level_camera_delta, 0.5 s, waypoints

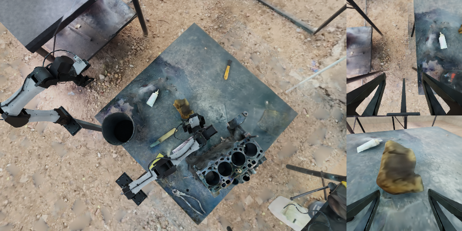R 108 1203 179, -33 54 77, 91 -5 42, 98. L -477 986 391, 37 85 38, 71 0 -70, 74. Camera 1249, 0 99 16, 100 0 0

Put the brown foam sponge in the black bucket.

R482513524496501504501 L500500500500500500499
